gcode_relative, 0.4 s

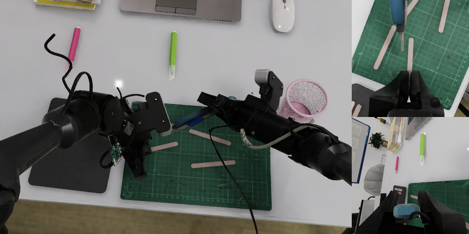R 379 -72 104, 53 73 -42, 8 -54 -84, 29. L 308 54 34, 10 -32 -94, -95 -31 0, 0. Camera -2 6 853, 42 -1 -91, 5 -100 4

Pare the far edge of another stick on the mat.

T1 G91 G1 X-0.5 Y10.8 Z-8.2 A-0.3 B0.8 C1.8 S0.0
T2 G91 G1 X-2.8 Y2.2 Z-12.1 A0.7 B1.6 C-0.3 S0.0
